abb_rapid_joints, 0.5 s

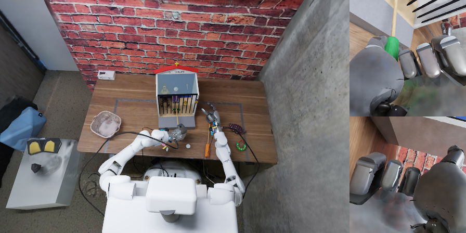R joints -48 -30 -21 -73 35 14 -5, 671 -205 141, 57 81 15, -75 44 48, 94, tips -33 -105 249, -34 -216 249, -3 -137 150, 18 -140 143, 34 -152 127. L joints 37 34 38 -125 117 -54 0, 489 -21 124, 76 10 -64, 13 -99 0, 24, tips -44 149 236, -44 183 237, -19 146 142, 0 151 132, 19 159 122. Camera -95 -1 1457, 46 1 -89, 6 -100 2
T_ROB_R: MoveAbsJ [-48.3,-29.6,-21.5,-72.8,34.6,14.0,-5.3], vmax, fine, tool0;
T_ROB_R: g_MoveTo 94.0;
T_ROB_R: Set_thumb [-33.1,-104.8,249.4];
T_ROB_R: Set_index [-34.0,-216.1,248.9];
T_ROB_R: Set_middle [-3.4,-136.9,149.8];
T_ROB_R: Set_ring [18.3,-140.3,143.0];
T_ROB_R: Set_little [34.1,-151.7,126.8];
T_ROB_L: MoveAbsJ [36.5,34.5,38.3,-125.4,117.2,-53.5,-0.4], vmax, fine, tool0;
T_ROB_L: g_MoveTo 24.3;
T_ROB_L: Set_thumb [-43.7,149.5,236.1];
T_ROB_L: Set_index [-44.5,182.8,236.8];
T_ROB_L: Set_middle [-19.1,145.7,141.9];
T_ROB_L: Set_ring [-0.2,150.6,131.7];
T_ROB_L: Set_little [18.9,159.0,122.5];

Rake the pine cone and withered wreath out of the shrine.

T_ROB_L: MoveAbsJ [37.9,34.8,38.0,-127.0,116.9,-53.8,-1.5], vmax, fine, tool0;
T_ROB_L: g_MoveTo 0.0;
T_ROB_L: Set_index [-44.4,182.6,236.7];
